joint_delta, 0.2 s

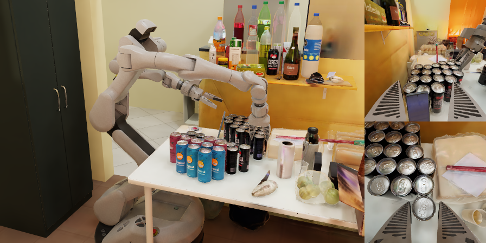R joints 41 -3 -122 -35 60 -16 61, 633 56 122, 1 41 -91, 100 1 1, 69. L joints 127 -4 -9 -164 -4 18 -6, 347 268 218, 93 2 -36, 1 -100 -2, 119. Base. Camera 859 -1686 837, -33 88 -34, 94 35 0

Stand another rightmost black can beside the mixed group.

R498499500499500499501501 L500500500500500500500499 B500500500
